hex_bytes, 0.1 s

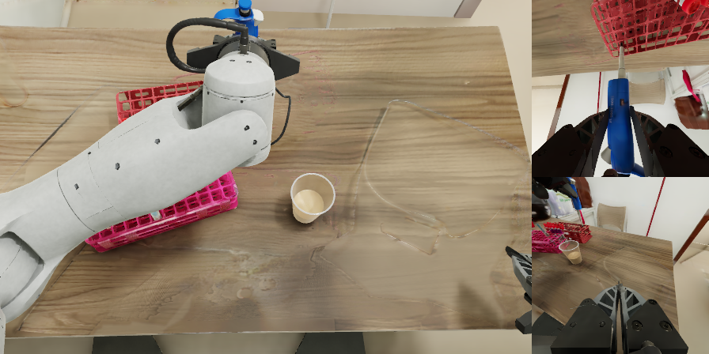R 381 690 177, -33 56 76, 91 -1 41, 0. L 4 638 485, 4 58 82, -100 -1 5, 33. Camera 846, 5 92 38, 100 -5 0

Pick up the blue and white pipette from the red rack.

800800800800800800FFF7D98007E7800800800FFF
